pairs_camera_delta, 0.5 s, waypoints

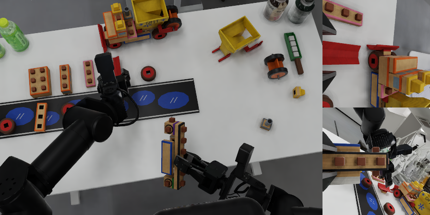R 58 142 969, -82 -44 36, 49 -22 84, 31. L -154 -106 1138, -12 -48 87, 97 -22 2, 58. Camera 1113, 0 -31 -95

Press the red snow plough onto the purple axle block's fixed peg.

R: position x=-1 y=+5 z=+0 rotation rx=+1.1 ry=+2.6 rz=-2.8 grip=-31 | L: position x=-2 y=-5 z=+14 rotation rx=+1.7 ry=-2.3 rz=+3.5 grip=+1
